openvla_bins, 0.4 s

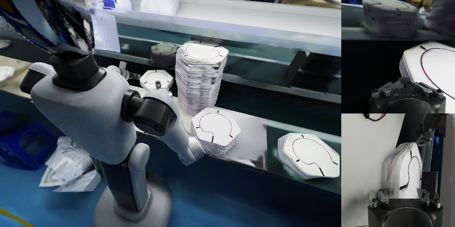R -96 -198 1211, -16 -37 91, -8 -92 -39, 70. L -223 -300 1346, 57 -9 82, 79 32 -52, 0. Camera 833, 0 -66 -75

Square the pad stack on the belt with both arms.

130 126 129 128 128 128 175 128 128 128 128 128 128 0
